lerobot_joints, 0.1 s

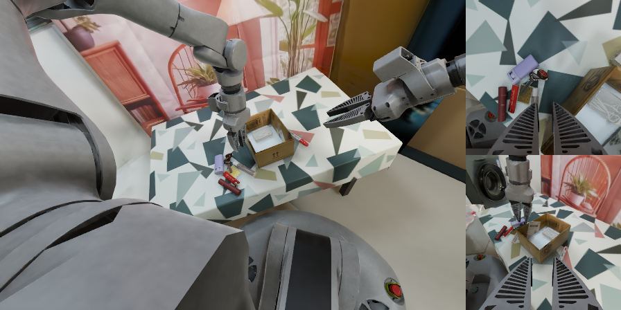R joints -7 -57 -45 -113 38 -41 52, 494 -4 213, 11 76 -64, 99 -14 0, 40. L joints -75 38 157 -106 139 -20 48, 434 291 98, -10 6 -99, 96 -26 -12, 26. Base. Head 25 54. Camera 29 48 643, 51 36 -78, 32 -92 -22
{"right_j1.pos": -7.0, "right_j2.pos": -57.2, "right_j3.pos": -44.8, "right_j4.pos": -113.2, "right_j5.pos": 37.9, "right_j6.pos": -40.7, "right_j7.pos": 52.4, "right_grip.pos": 33, "left_j1.pos": -75.3, "left_j2.pos": 38.2, "left_j3.pos": 157.2, "left_j4.pos": -106.1, "left_j5.pos": 139.4, "left_j6.pos": -19.6, "left_j7.pos": 48.2, "left_grip.pos": 22, "forward.pos": 0.0, "left.pos": 0.0, "turn_left.pos": 0.0, "pan.pos": 25.0, "tilt.pos": 53.9}

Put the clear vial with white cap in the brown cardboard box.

{"right_j1.pos": -7.0, "right_j2.pos": -57.2, "right_j3.pos": -44.8, "right_j4.pos": -113.2, "right_j5.pos": 37.9, "right_j6.pos": -40.7, "right_j7.pos": 52.4, "right_grip.pos": 35, "left_j1.pos": -71.3, "left_j2.pos": 40.6, "left_j3.pos": 157.4, "left_j4.pos": -109.1, "left_j5.pos": 141.1, "left_j6.pos": -20.3, "left_j7.pos": 45.3, "left_grip.pos": 23, "forward.pos": -0.2, "left.pos": 0.0, "turn_left.pos": 0.0, "pan.pos": 25.0, "tilt.pos": 53.8}
